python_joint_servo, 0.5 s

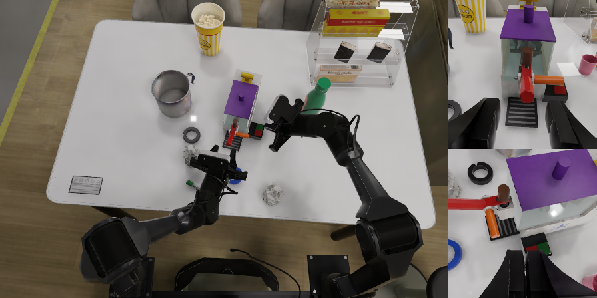R joints 14 103 -85 35 43 -64, 419 -79 193, 38 55 -75, 88 -46 11, 0. L joints -56 101 -45 -58 -42 30, 344 49 150, 92 -20 -35, -22 -98 0, 35. Camera 13 40 978, 38 1 -92, 6 -100 1
right.servo_j([0.252, 1.801, -1.479, 0.615, 0.742, -1.120])
right.gripper.move(0.000)
left.servo_j([-0.972, 1.764, -0.788, -1.012, -0.728, 0.518])
left.gripper.move(0.035)

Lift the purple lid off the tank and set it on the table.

right.servo_j([0.408, 1.826, -1.625, 0.284, 0.476, -0.379])
right.gripper.move(0.018)
left.gripper.move(0.034)
